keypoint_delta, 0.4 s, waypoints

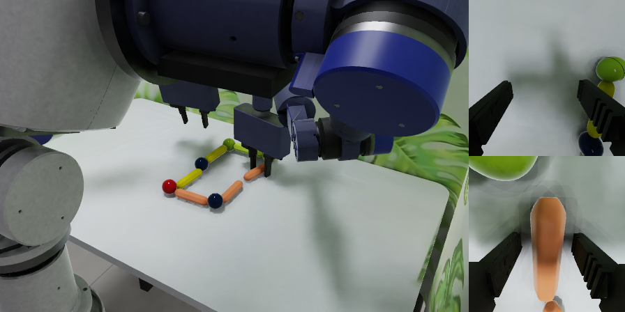R 62 607 951, 0 100 0, 71 0 -71, 40. L -106 543 1085, 10 97 23, 91 0 -41, 53. Camera 622, 0 52 86, 100 0 0

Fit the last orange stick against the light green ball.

R500500500519499482482499520 L501498502504501498497501503
